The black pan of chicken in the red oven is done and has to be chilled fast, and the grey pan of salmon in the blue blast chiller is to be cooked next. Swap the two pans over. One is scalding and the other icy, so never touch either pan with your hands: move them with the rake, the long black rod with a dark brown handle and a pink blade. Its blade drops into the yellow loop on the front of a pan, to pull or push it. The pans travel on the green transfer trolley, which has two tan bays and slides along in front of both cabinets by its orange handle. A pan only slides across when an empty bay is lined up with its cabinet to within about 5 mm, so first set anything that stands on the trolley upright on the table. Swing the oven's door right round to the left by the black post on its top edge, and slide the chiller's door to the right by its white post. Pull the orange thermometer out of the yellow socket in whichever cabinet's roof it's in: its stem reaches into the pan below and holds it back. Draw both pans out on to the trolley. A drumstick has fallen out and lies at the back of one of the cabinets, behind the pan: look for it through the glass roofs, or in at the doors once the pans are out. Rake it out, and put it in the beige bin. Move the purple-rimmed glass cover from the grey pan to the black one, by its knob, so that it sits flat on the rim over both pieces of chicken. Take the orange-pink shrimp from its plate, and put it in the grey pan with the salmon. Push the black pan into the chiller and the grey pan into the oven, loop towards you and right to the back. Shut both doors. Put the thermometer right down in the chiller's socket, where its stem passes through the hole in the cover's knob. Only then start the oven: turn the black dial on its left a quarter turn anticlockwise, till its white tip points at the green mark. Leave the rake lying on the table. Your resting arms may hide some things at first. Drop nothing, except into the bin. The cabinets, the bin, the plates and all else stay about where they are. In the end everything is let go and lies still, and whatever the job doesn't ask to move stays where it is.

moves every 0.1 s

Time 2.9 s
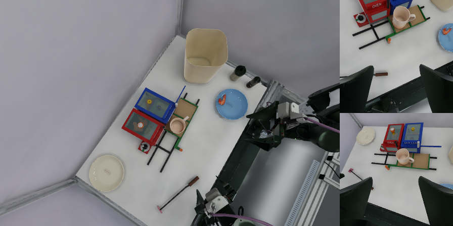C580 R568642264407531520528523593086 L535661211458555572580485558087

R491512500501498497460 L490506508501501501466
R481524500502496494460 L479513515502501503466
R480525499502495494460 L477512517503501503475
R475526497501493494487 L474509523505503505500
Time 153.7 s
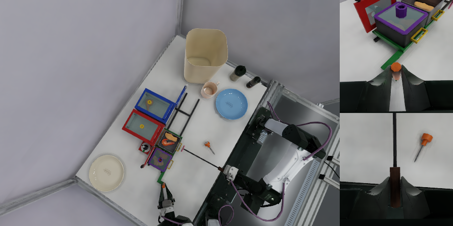C580 R567719215433565536548501588018 L491731192477514596597500524016

L500502500
R493502499499499500490 L500502500
R487504500498498500490 L500502500
R487504500 L500502500
R487507503 L500502500
R488509508499500500490 L500502500
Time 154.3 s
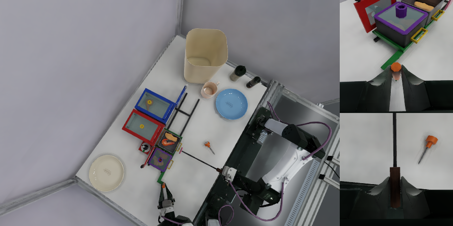C580 R565719213431565533546503589018 L491731192477514596597500524016

R489510510 L500502500
R491508508 L500502500
R494506506499501499490 L500502500
R496507506 L500502500
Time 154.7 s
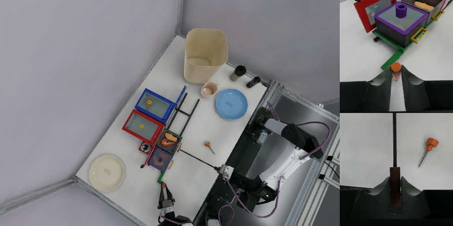C580 R563721215431564534546503589018 L491731192477514596597500524016

R499510508501501498490 L500502500
R499510509 L500502500
R499507508 L500502500
R498506506 L500502500
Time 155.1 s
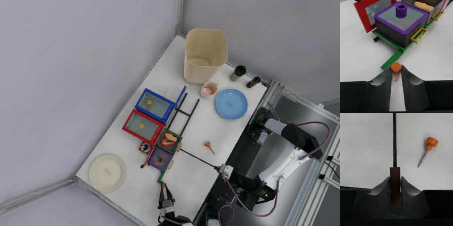C580 R563722215432564534546502589018 L491731192477514596597500524016

R498506506 L500502500
R498505506 L500502500
R498505506 L500502500
R498504505 L500502500
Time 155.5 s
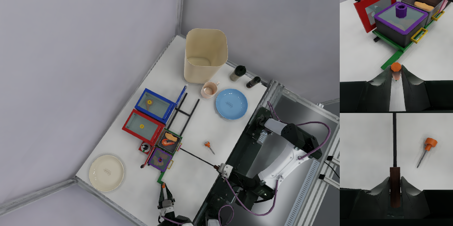C580 R563723216432564535547501588018 L491731192477514596597500524016

R499503503 L500502500
L500502500
R502501499 L500502500
R502500499 L500502500
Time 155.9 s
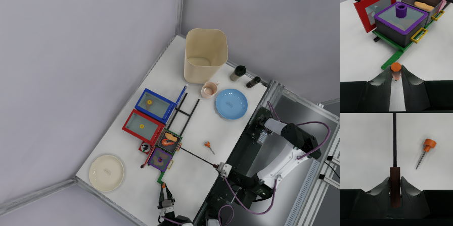C580 R562724217432564536547501588018 L491731192477514596597500524016

R501500498 L500502500
R501499499 L500502500
R501499499 L500502500
L500502500
L500502500
L500502500
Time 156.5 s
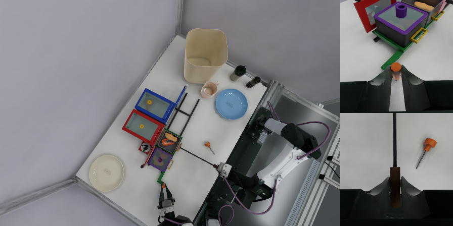C580 R563724217433565535547501588018 L491731192477514596597500524016

L500502500
L500502500
R499502498 L500502500
R498505497499500501490 L500502500
R498506497 L500502500
R499509498 L500502500
R500511500 L500502500
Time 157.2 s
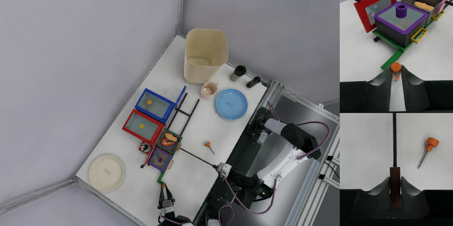C580 R562725216432565534547502588018 L491731192477514596597500524016

R501513502501500499490 L500502500
R501511501 L500502500
R500508500 L500502500
R500507500 L500502500
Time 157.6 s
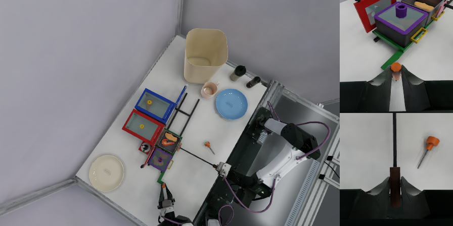C580 R563726217432565534547502588018 L491731192477514596597500524016

R500507500 L500502500
R500507501 L500502500
R500507501 L500502500
R500506501 L500502500
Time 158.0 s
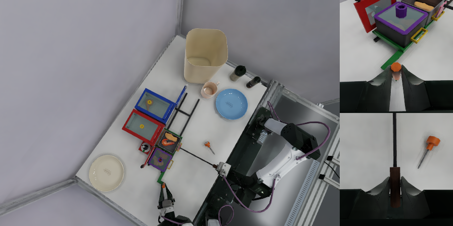C580 R563727217432565534547502588018 L491731192477514596597500524016

R500505500 L500502500
R500505500 L500502500
R500504501 L500502500
R500504501 L500502500
R500504501 L500502500
R500503501 L500502500
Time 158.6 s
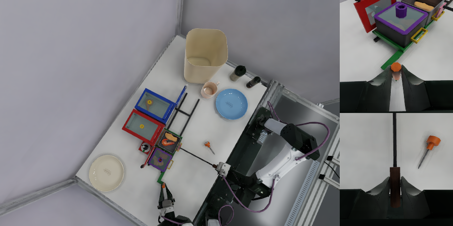C580 R563727217433565534547501588018 L491731192477514596597500524016

L500502500
L500502500
L500502500
L500502500
R492500501500499501490 L500502500
R485500502500498501490 L500502500
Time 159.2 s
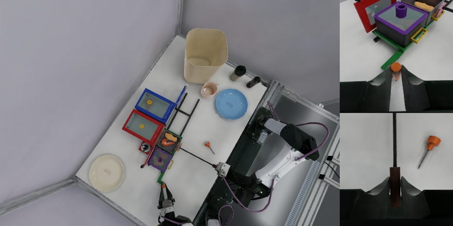C580 R563728217433565535546501589018 L491731192477514596597500524016

R477500506 L500502500
R473500508 L500502500
R472501510 L500502500
R472502511 L500502500
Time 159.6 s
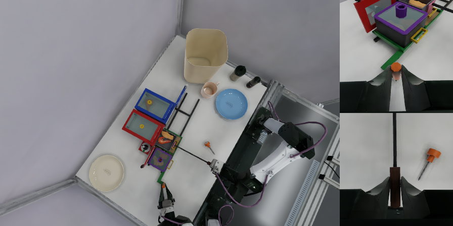C580 R555728221433565535547501588018 L491731192477514596597500524016

R471502513500497501490 L500502500
R469501513500497501490 L500502500
R466499513499497501490 L500502500
R464498512499497501490 L500502500
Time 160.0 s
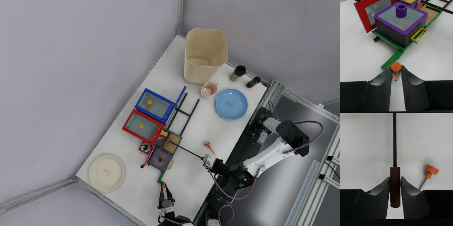C580 R546729227433565535546499589018 L491731192477514596597500524016

R464497511499497501490 L500502500
R463496510499497502490 L500502500
R461493509498498502490 L500502500
R459491508497498503490 L500502500
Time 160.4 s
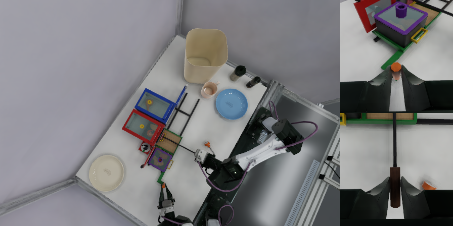C580 R537731234434566536546497589018 L491731192477514596597500524016

R458490507497498503490 L500502500
R460491508497498503490 L500502500
R470490503497498503490 L500502500
R472490502497498503490 L500502500
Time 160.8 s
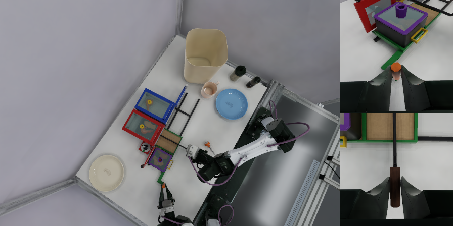C580 R528731238435566536546497589018 L491731192477514596597500524016

R475490502497499503490 L500502500
R476490501497499504490 L500502500
R476489501497499504490 L500502500
R479489500497499504490 L500502500
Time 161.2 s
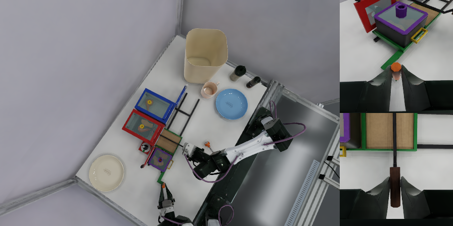C580 R524731241435567536546496589018 L491731192477514596597500524016

R479488499497500504490 L500502500
R483488498497500504490 L500502500
R483488497497500504490 L500502500
R484488498497500504490 L500502500
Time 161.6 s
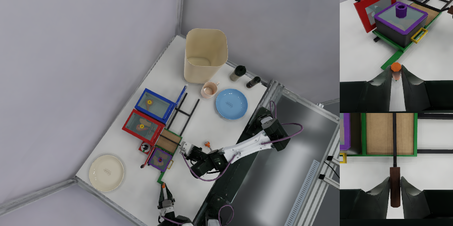C580 R521731242435567537546496589018 L491731192477514596597500524016

R483487499496500505490 L500502500
R483487500496501505490 L500502500
R485487498497501505490 L500502500
R486487497497501505490 L500502500
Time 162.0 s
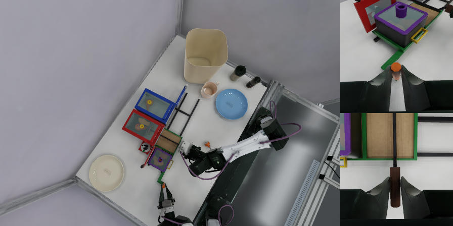C580 R520731243435567536546497589018 L491731192477514596597500524016

R487488497497501505490 L500502500
R489488496497500505490 L500502500
R489488496497500505490 L500502500
R489488496497500505490 L500502500
R490488496497500505490 L500502500
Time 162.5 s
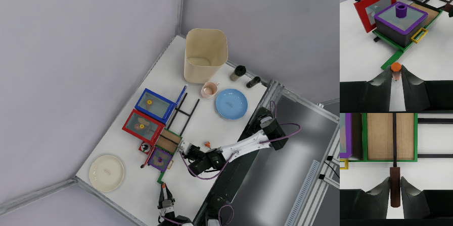C580 R518730243435566536547498588018 L491731192477514596597500524016

R491490496498500504490 L500502500
R494493496498500503490 L500502500
R496495497 L500502500
R497495497 L500502500
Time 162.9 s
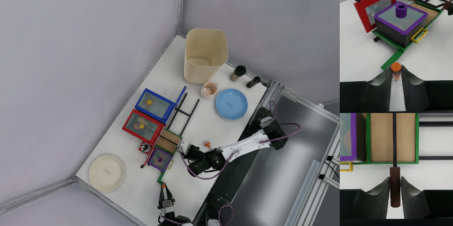C580 R517729243434566535547500589018 L491731192477514596597500524016

R497496498 L500502500
R497496498 L500502500
R497496498 L500502500
R497496498 L500502500
R497497498 L500502500
R497497499 L500502500
R498498499 L500502500
R498498499 L500502500
R498498499 L500502500
R498498499 L500502500
R498498499 L500502500
R498498499 L500502500
R498498499 L500502500
R498498499 L500502500
R498498500 L500502500
R498498500 L500502500
R501498498 L500502500
R504498497 L500502500
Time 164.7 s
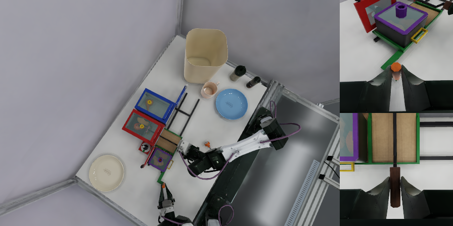C580 R517729242433566535547501588018 L491731192477514596597500524016

R506499496 L500502500
R507499498 L500502500
R507500501 L500502500
R507500501 L500502500
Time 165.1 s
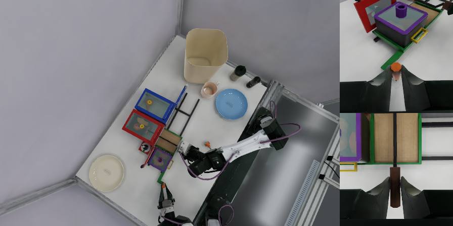C580 R516728241432565534547502588018 L491731192477514596597500524016

R507500502 L500502500
R508501503 L500502500
R508501503 L500502500
R508501504 L500502500
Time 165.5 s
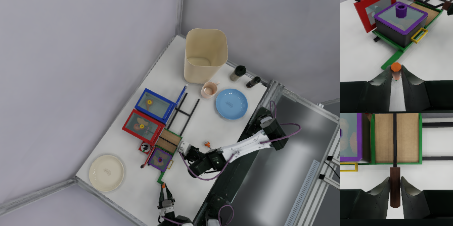C580 R516729241432565534547502588018 L491731192477514596597500524016

R507500504 L500502500
R507499504 L500502500
R507499504 L500502500
R507499504 L500502500
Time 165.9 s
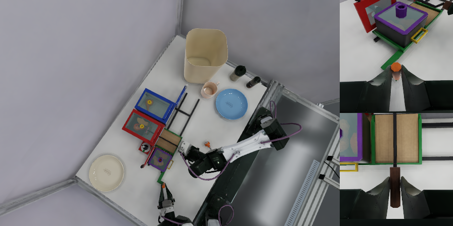C580 R517728241431564534547503588018 L491731192477514596597500524016

R507501503502500497490 L500502500
R506504503502500497490 L500502500
R506508502501500496490
R506508501501499496490 L500502500
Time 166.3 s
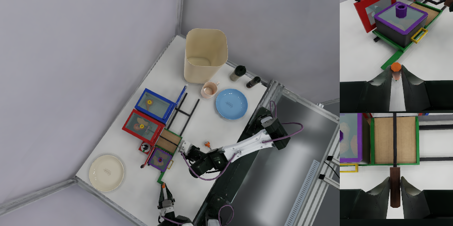C580 R517727242431563536548502588018 L491731192477514596597500524016

R505508500501499496490 L500502500
R504506499500499497490 L500502500
R503506499 L500502500
R503506499 L500502500
R503506499 L500502500
R503505499 L500502500
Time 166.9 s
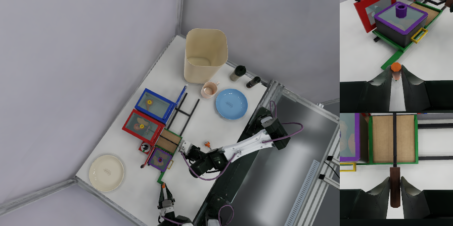C580 R517727242432564536548502588018 L491731192477514596597500524016

R502505499 L500502500
R502505499 L500502500
R502505499 L500502500
R501503499 L500502500
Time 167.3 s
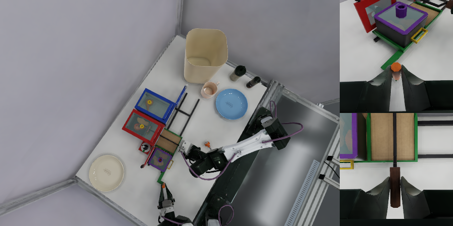C580 R519728242433566535547500588018 L491731192477514596597500524016

R498500499 L500502500
R496499499 L500502500
R496499499 L500502500
R496499499 L500502500
R496499499 L500502500
R496498499 L500502500
R496499499 L500502500
